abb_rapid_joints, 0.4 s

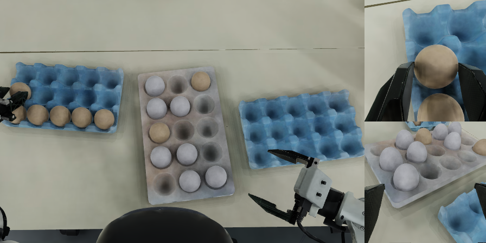R joints 14 -42 -18 -21 32 2 65, 199 -149 96, 45 85 -28, 89 -45 9, 82. L joints -49 66 -16 45 -36 33 -43, 374 348 53, 72 -19 -67, -23 -97 2, 37. Camera 65 -3 725, 35 0 -94, 1 -100 0
T_ROB_R: MoveAbsJ [14.3,-41.9,-17.8,-21.2,31.6,1.6,65.3], vmax, fine, tool0;
T_ROB_R: g_MoveTo 81.8;
T_ROB_L: MoveAbsJ [-49.1,66.2,-16.5,44.6,-35.8,33.0,-43.4], vmax, fine, tool0;
T_ROB_L: g_MoveTo 36.9;

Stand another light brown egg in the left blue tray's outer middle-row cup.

T_ROB_L: MoveAbsJ [-49.1,65.3,-17.1,46.4,-34.9,30.9,-43.5], vmax, fine, tool0;
T_ROB_L: g_MoveTo 51.9;
